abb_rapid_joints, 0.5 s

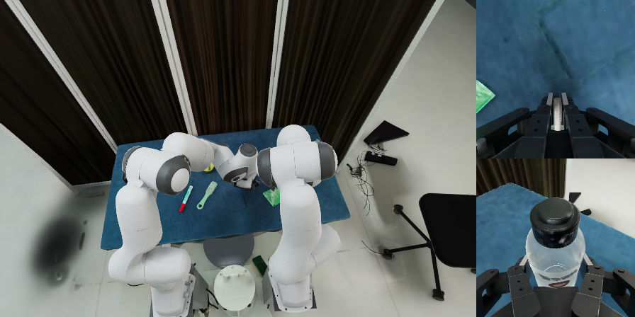R joints 28 22 -36 -141 -129 151 126, 500 -406 58, 54 -59 -61, -74 -68 0, 54. L joints -4 29 -34 -128 32 149 90, 407 -100 32, 0 0 -100, 30 95 0, 8. Camera -192 -34 1235, 54 -2 -84, -7 -100 -2
T_ROB_R: MoveAbsJ [27.9,22.4,-35.9,-140.6,-129.1,151.1,125.6], vmax, fine, tool0;
T_ROB_R: g_MoveTo 53.6;
T_ROB_L: MoveAbsJ [-4.2,29.3,-33.9,-128.0,31.9,149.0,89.8], vmax, fine, tool0;
T_ROB_L: g_MoveTo 7.7;

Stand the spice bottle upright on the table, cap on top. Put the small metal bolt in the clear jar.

T_ROB_R: MoveAbsJ [27.8,22.5,-35.9,-140.4,-128.9,151.7,125.4], vmax, fine, tool0;
T_ROB_R: g_MoveTo 13.9;
T_ROB_L: MoveAbsJ [-4.2,29.0,-34.0,-128.6,31.8,149.3,89.6], vmax, fine, tool0;
T_ROB_L: g_MoveTo 0.2;
